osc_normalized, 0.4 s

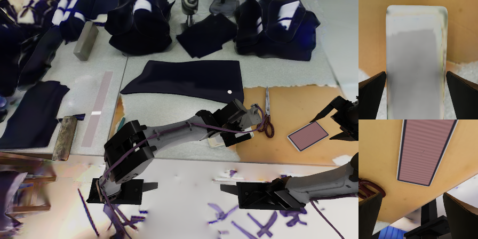R 247 -527 110, 11 -5 -99, -77 -64 -5, 86. L 247 -182 63, 16 -67 -73, -97 -25 1, 85. Camera 41 7 695, 38 6 -92, 2 -100 -6

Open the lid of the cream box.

[0.000, 0.000, 0.000, 0.000, 0.000, 0.000, -1.00, 0.041, 0.004, 0.084, -0.131, 0.463, -0.006, -0.83]
